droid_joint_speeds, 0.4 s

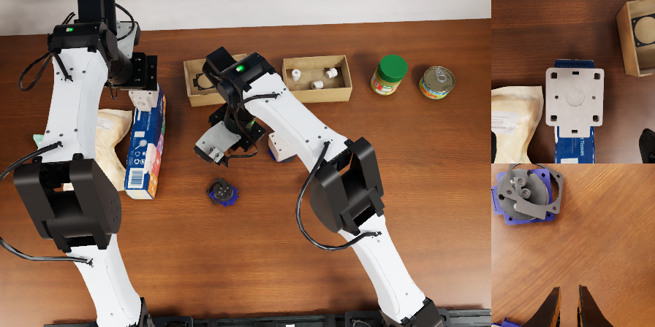R joints 36 144 135 -80 -14 -103, 376 68 87, -12 21 -97, 68 73 8, 12. L joints 1 123 116 -64 2 5, 496 265 178, 35 -2 -94, -6 -100 0, 89. Camera 19 37 900, 36 0 -93, -3 -100 -1

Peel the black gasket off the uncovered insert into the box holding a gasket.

[0.19, -0.16, -0.30, 0.07, 0.25, 0.51, 0.51, 0.00, 0.00, 0.00, 0.00, 0.00, 0.00, 0.08]
